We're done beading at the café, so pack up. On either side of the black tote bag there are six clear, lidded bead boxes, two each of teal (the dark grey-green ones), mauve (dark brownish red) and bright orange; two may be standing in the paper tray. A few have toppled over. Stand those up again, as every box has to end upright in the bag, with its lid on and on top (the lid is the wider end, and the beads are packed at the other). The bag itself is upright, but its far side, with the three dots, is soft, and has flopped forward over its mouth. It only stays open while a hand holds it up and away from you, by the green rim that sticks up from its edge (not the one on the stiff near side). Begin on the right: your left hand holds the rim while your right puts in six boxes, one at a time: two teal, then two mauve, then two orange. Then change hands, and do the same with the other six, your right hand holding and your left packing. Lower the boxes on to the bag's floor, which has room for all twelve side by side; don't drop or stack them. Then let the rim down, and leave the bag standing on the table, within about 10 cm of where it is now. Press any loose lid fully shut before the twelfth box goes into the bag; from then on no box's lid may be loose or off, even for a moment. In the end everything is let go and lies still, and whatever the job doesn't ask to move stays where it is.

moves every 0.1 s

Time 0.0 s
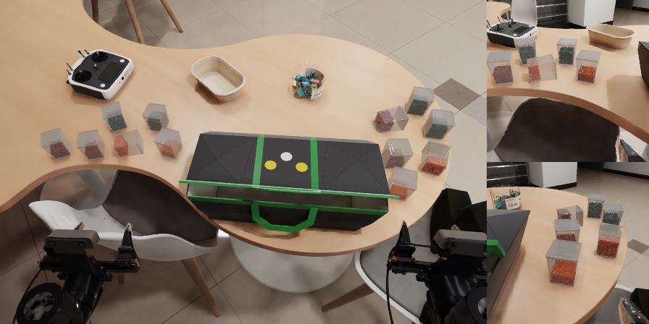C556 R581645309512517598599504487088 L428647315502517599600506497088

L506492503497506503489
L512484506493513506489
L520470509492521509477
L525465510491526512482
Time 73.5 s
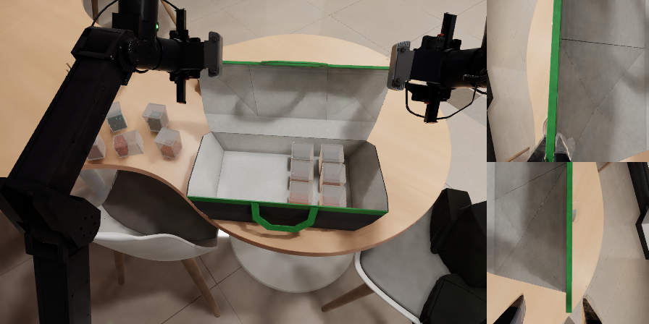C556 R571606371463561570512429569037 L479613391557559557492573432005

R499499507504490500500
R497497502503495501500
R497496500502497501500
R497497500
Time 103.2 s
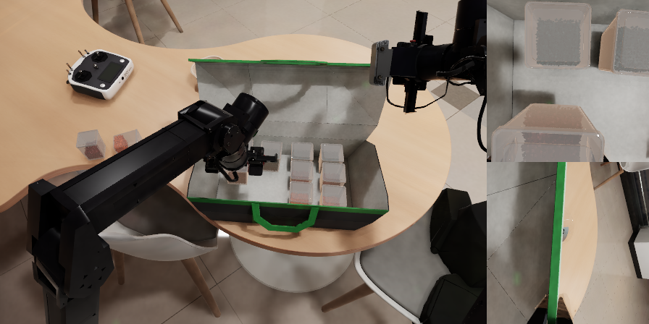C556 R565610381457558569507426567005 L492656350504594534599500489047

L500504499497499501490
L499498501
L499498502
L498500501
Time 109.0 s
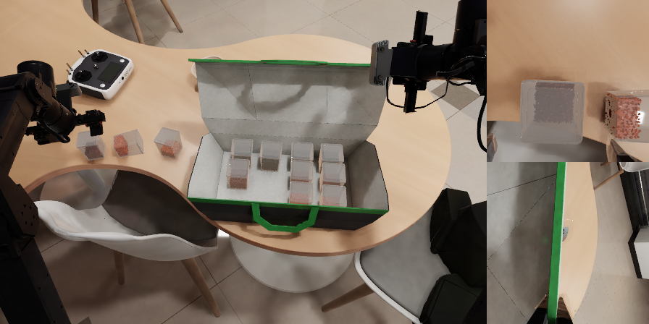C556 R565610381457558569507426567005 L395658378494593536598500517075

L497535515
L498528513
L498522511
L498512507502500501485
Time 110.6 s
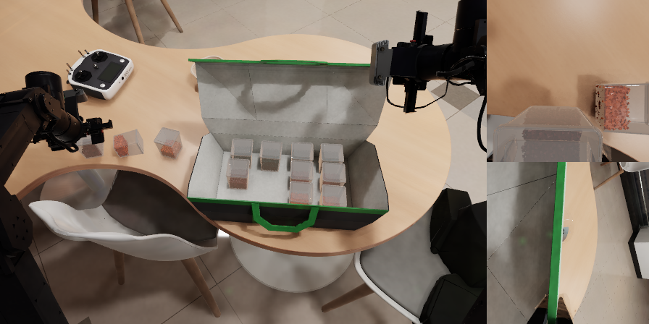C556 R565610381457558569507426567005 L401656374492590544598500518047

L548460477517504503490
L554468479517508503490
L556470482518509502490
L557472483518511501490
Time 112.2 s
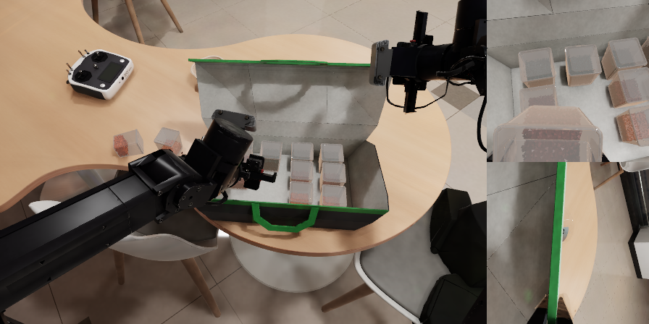C556 R565610381457558569507426567005 L497636341521573565595499469047

L546529501481491506490
L530539512478487506490
L517544517477486506490
L506537516481488504490
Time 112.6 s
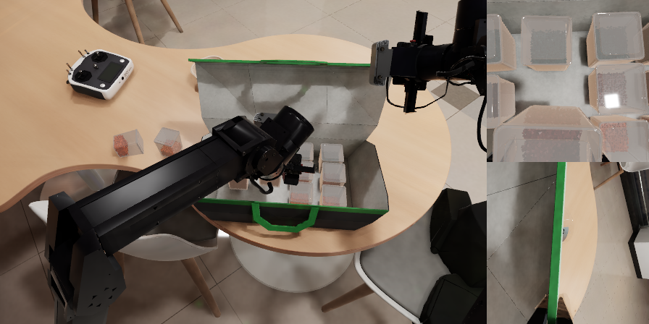C556 R565610381457558569507426567005 L511651346509589545598499482047

L500528513485490503490
L497512507492493502490
L497503501497497501490
L498498498
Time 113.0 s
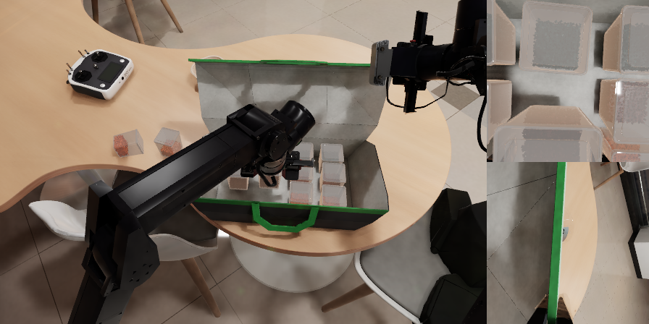C556 R565610381457558569507426567005 L510657349504593536599500489047

L499497500
L498497500
L498497500
L499498500
L499498500
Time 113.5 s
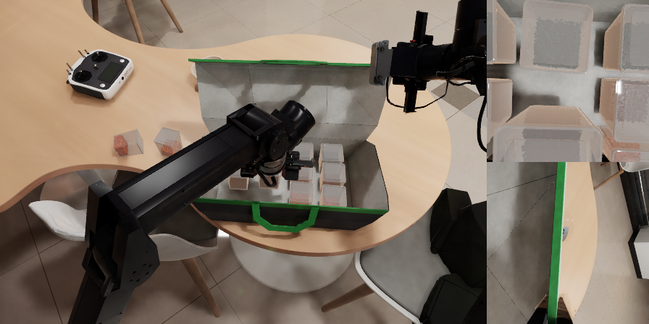C556 R565610381457558569507426567005 L510657349504593536599500489047

L499498501
L499498501
L499498501
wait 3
L500508502499499500490
L501517505497499500490
L501526509497499500490
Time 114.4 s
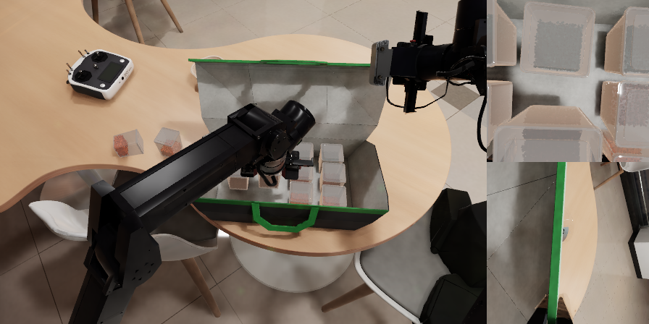C556 R565610381457558569507426567005 L510658350503593536600501490047

L502532510496499500490
L503526510497500500490
L503520508
L503511505
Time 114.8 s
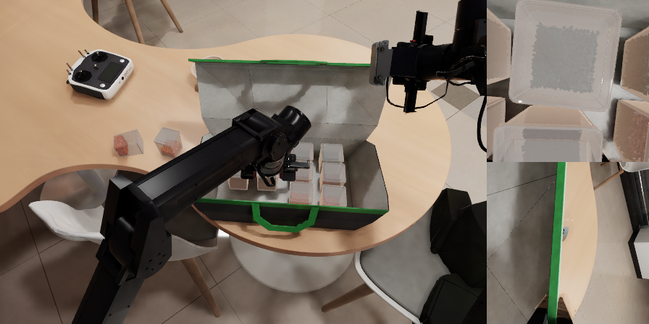C556 R565610381457558569507426567005 L509666353501594534600502492047

L504507502
L503506500
L502506500
L502506499499501499514
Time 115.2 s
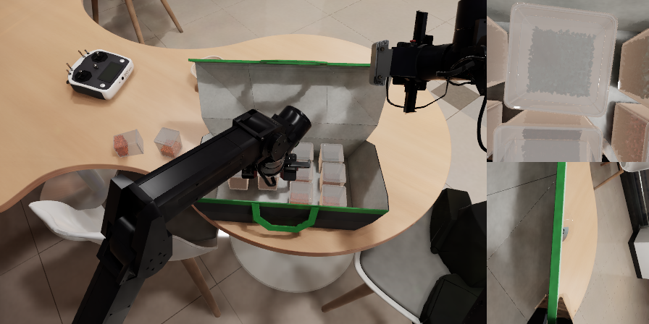C556 R565610381457558569507426567005 L510667354502594534600501492049

L502506499498501499510
L501504499499500500506
L500503499
L500503499
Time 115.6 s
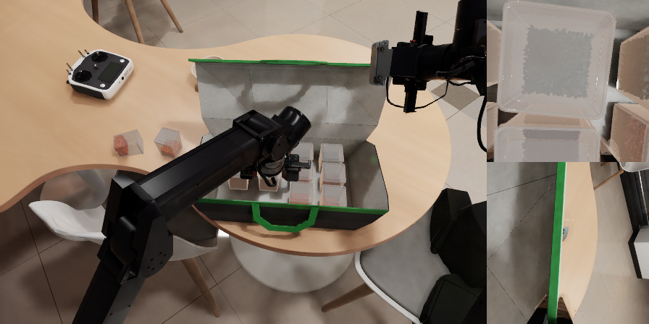C556 R565610381457558569507426567005 L510667354503594533600500491057

L500502499
L499489492499500500506
L498476485500500500506
L497462487501500499509
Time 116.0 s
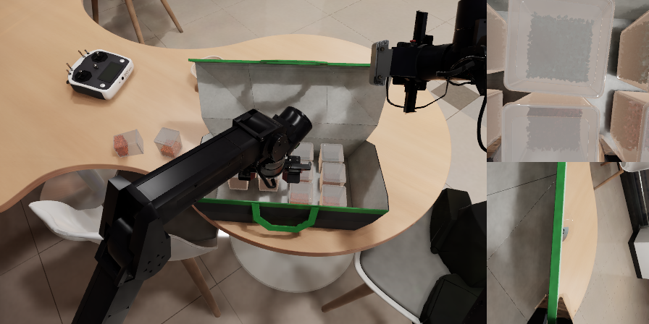C556 R565610381457558569507426567005 L510664351502595532600501491062

L497456494502500499507
L483460509502499500508
L469464518503499501505
L453468525504500501506
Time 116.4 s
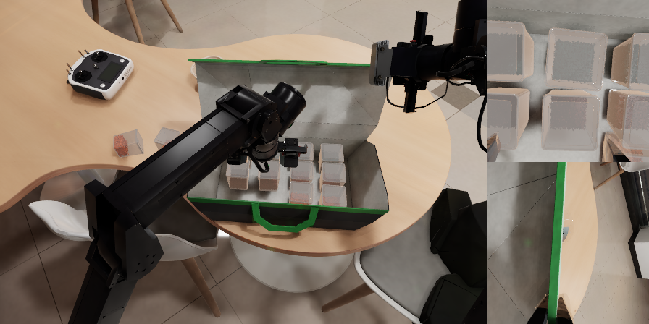C556 R565610381457558569507426567005 L504650354503594535600500491072

L446469527504501500500
L443478526503503500500
L443487524501505500500
L442498522499508500500
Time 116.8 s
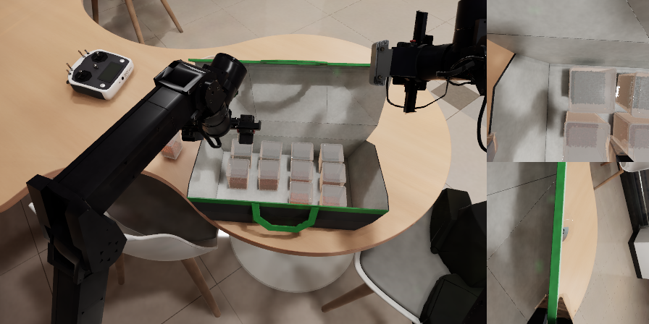C556 R565610381457558569507426567005 L481644364503593536599501489074

L443502521498510500500
L443507522497511500500
L444510522496512501500
L450514522496512502500
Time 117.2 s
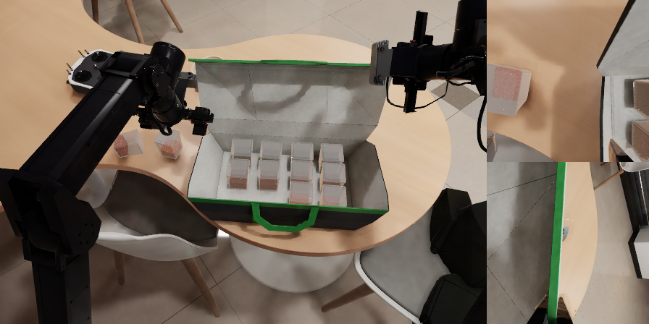C556 R565610381457558569507426567005 L458647373506595532598501479074

L456517520495512502500
L467513515496510502500
L478509510497508501500
L491503504498505500500
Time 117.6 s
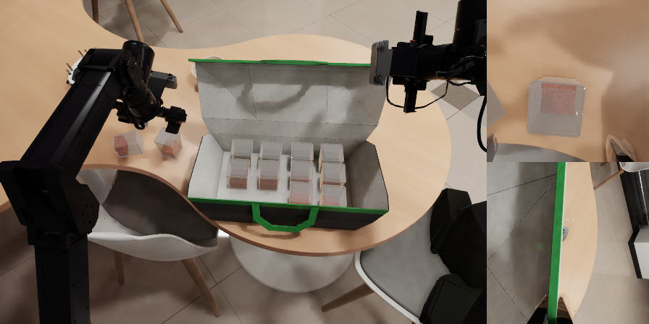C556 R565610381457558569507426567005 L445652379506596527595503470074

L498500501499503499500
hold
L502499499
hold
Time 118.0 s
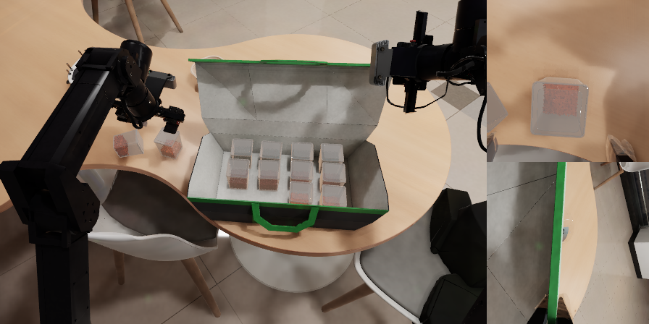C556 R565610381457558569507426567005 L444652379507596526595502469074

hold
hold
hold
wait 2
L501512502496500501500
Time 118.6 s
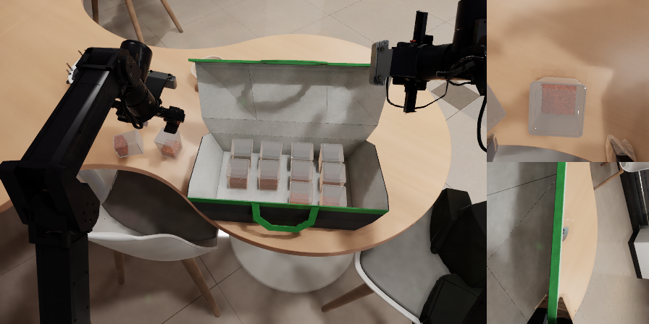C556 R565610381457558569507426567005 L445652379507596526595501468074

L502525504492500502500
L502537504491500502500
L502540503492500501500
L501530505497500501500
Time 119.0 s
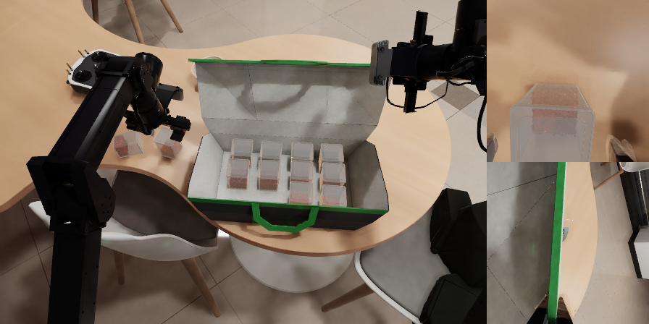C556 R565610381457558569507426567005 L445665380506599516595500468074

L501523506
L501513505501500500486
L501506504501500500486
L501503503501500500466
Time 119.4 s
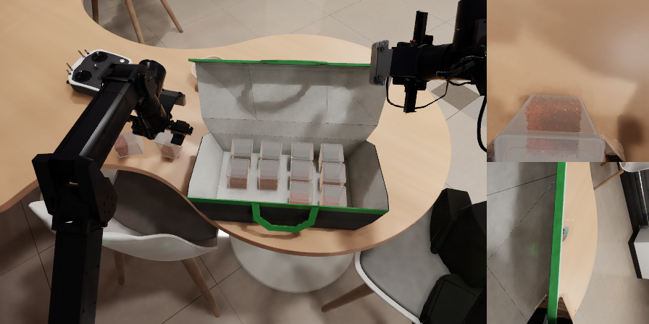C556 R565610381457558569507426567005 L446669381506599516595500468056

L500503502500500500473
L500502501500500500485
L500502501500500500488
L500502501500500501488
L500502501500500501488
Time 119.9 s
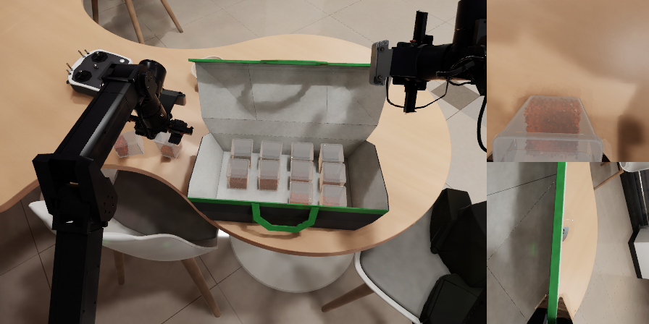C556 R565610381457558569507426567005 L446669381506598516595500468048

L501488494502500500490
L502474487504500499490
L508453478509499497490
L513435478516499495490
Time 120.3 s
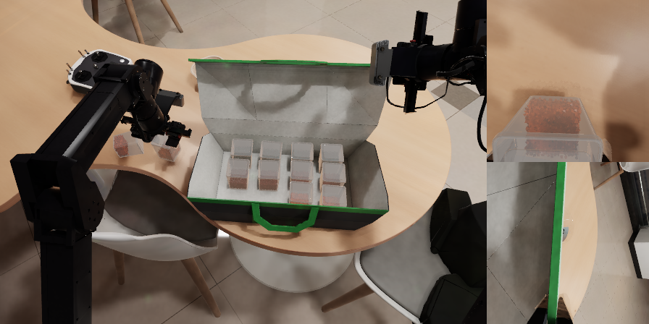C556 R565610381457558569507426567005 L447660374507598520595500468048

L520430476517495495490
L524435474516492495490
L533449469513490496490
L540458467512488497490
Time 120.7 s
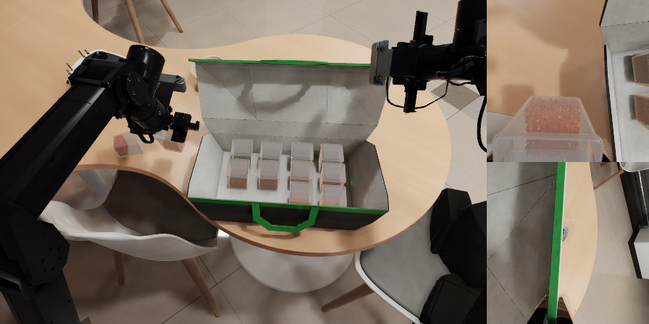C556 R565610381457558569507426567005 L458639362510592537597500475048

L548473466511488497490
L552483466510488497490
L550502467502489499490
L547515468495491500490
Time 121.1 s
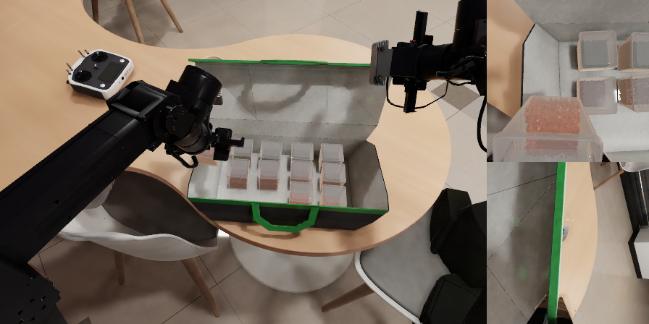C556 R565610381457558569507426567005 L480637348508590543599500483048

L536531470485493502490
L528539473480494503490
L519533480482496503490
L512525485485497502490
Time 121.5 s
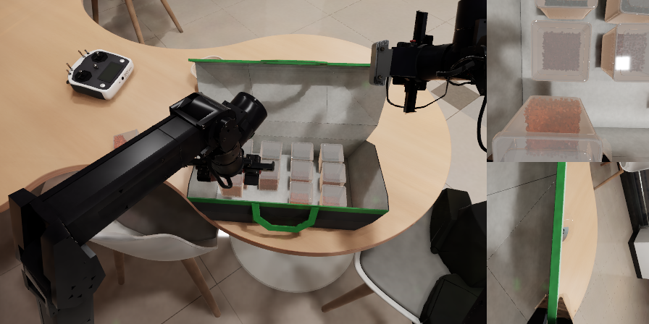C556 R565610381457558569507426567005 L490651339502598521599501488048

L506510492492498500490
L501501497497498500490
L499496500
L499496501
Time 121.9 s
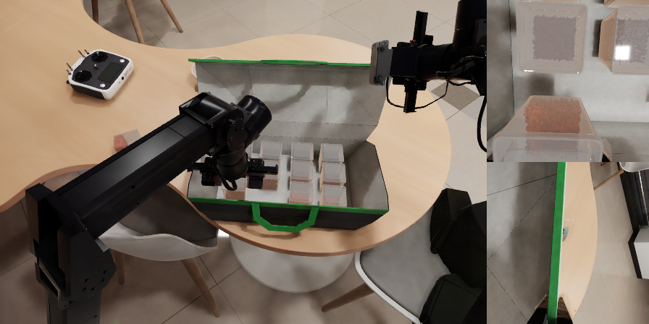C556 R565610381457558569507426567005 L491653337502599516599500489048

L499498500
L499498500
L499498501
L499498500
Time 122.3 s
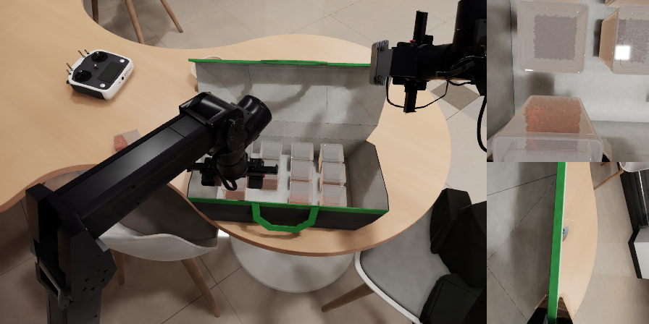C556 R565610381457558569507426567005 L491652337502599516600500490048

L499498501
hold
hold
hold
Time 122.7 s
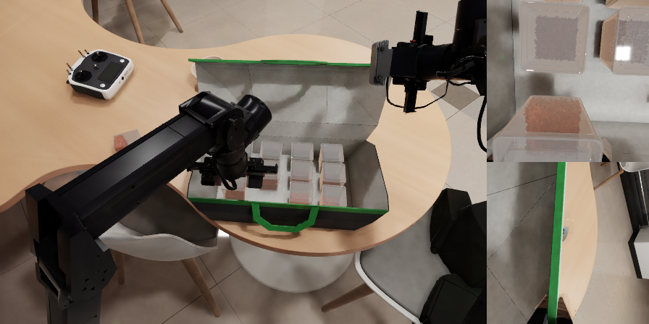C556 R565610381457558569507426567005 L491652337501599516600500490048

hold
L501510503
L501521506
L501531508
L502535508501501500490
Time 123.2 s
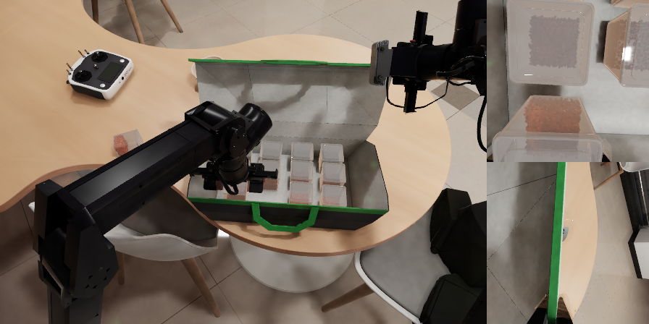C556 R565610381457558569507426567005 L491660338501599516600501490048

L502529506
L502522506
L502513504
L502507502
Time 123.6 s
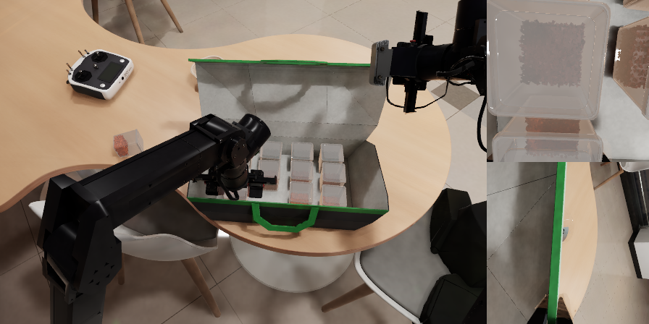C556 R565610381457558569507426567005 L491666340501599517600501490048

L501504501
L500503501
L501503501500501500514
L500504500499501500509
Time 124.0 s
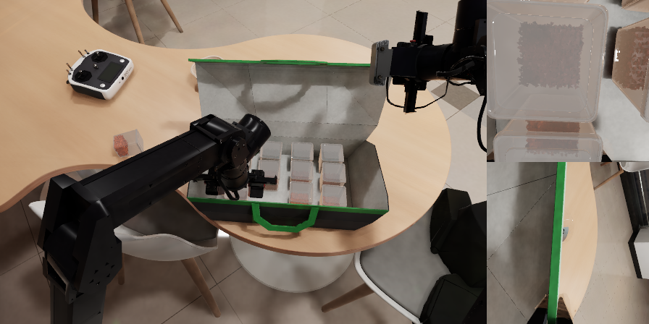C556 R565610381457558569507426567005 L491667340501598517599500490054

L500503500499500500506
L500502499
hold
hold
L499485496501500499507
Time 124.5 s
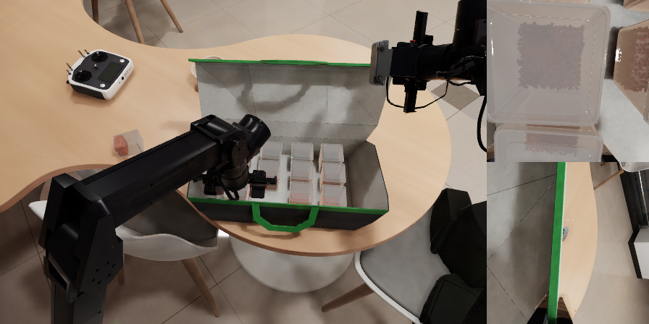C556 R565610381457558569507426567005 L491667340501599517599501490058

L498470492501500499507
L497456496505501499511
L496452503508502499508
L480458513503509501509
